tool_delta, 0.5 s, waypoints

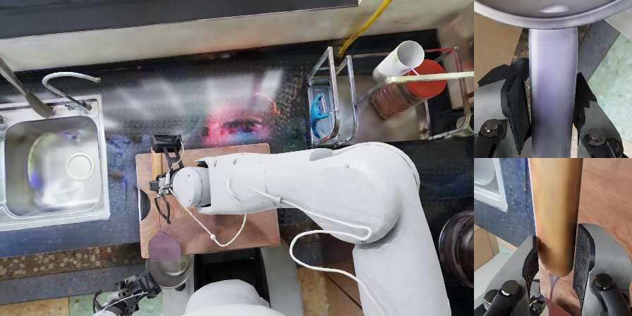R -191 781 10, -58 81 3, 81 58 11, 25. L -286 918 -294, 9 96 25, 51 17 -84, 24. Camera 889, 2 99 10, 100 -2 0

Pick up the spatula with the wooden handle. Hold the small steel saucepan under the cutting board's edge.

R529547459499505510475 L500500500500500500476
